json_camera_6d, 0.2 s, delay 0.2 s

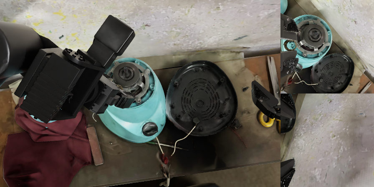R 326 -58 674, -45 -72 53, 88 -45 14, 82. L -49 -8 593, 27 1 96, 78 59 -22, 23. Camera 806, 0 -35 -94
{"right": {"position": [0.326, -0.058, 0.674], "rotation": [-0.139, -0.535, -0.834, 0.883, -0.448, 0.140], "gripper": 0.082}, "left": {"position": [-0.049, -0.008, 0.593], "rotation": [0.569, -0.807, -0.155, 0.776, 0.590, -0.223], "gripper": 0.023}}

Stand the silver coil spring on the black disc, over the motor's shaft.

{"right": {"position": [0.326, -0.058, 0.674], "rotation": [-0.139, -0.535, -0.834, 0.883, -0.448, 0.140], "gripper": 0.082}, "left": {"position": [-0.041, -0.050, 0.596], "rotation": [0.562, -0.812, -0.155, 0.783, 0.583, -0.217], "gripper": 0.017}}
